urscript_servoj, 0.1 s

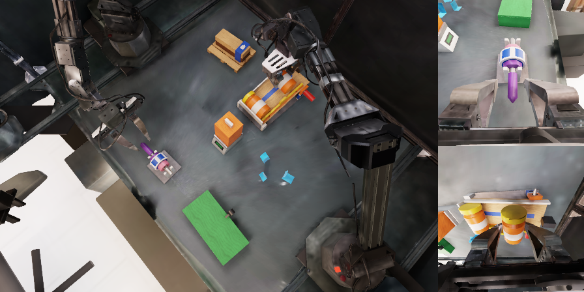R joints -27 45 -41 1 92 -23, 235 2 94, -6 -11 -99, 100 -8 -5, 47. L joints -51 4 45 82 40 -122, -201 133 83, 6 -77 -63, -100 -6 -1, 36. Camera -187 -190 793, 19 22 -96, 74 -67 -1
servoj([-0.4667, 0.7771, -0.7098, 0.0100, 1.6069, -0.3969]) # right
rq_move(80) # right
servoj([-0.8915, 0.0735, 0.7844, 1.4274, 0.6956, -2.1237]) # left
rq_move(122) # left

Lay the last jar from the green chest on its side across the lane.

servoj([-0.4710, 0.7776, -0.7206, 0.0100, 1.6155, -0.4043]) # right
rq_move(244) # right
rq_move(121) # left
